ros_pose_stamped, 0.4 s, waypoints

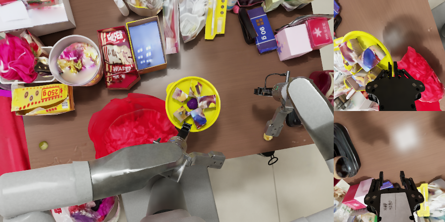R 388 -424 137, 9 0 -100, 32 95 3, 42. L 320 -132 209, 23 -31 -92, -80 48 -36, 5. Camera 358 -74 1175, 4 -1 -100, -20 -98 0
right_pose: {position: {x: 0.3881, y: -0.4241, z: 0.1369}, orientation: {x: 0.161, y: 0.986, z: 0.009, w: 0.043}}
right_gripper: {position: 0.0418}
left_pose: {position: {x: 0.3201, y: -0.1320, z: 0.2085}, orientation: {x: -0.472, y: 0.859, z: -0.197, w: 0.026}}
left_gripper: {position: 0.0051}

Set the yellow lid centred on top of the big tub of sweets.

right_pose: {position: {x: 0.3883, y: -0.4244, z: 0.1367}, orientation: {x: 0.161, y: 0.986, z: 0.008, w: 0.043}}
right_gripper: {position: 0.0419}
left_pose: {position: {x: 0.4005, y: 0.0052, z: 0.2292}, orientation: {x: -0.474, y: 0.858, z: -0.197, w: 0.032}}
left_gripper: {position: 0.0000}
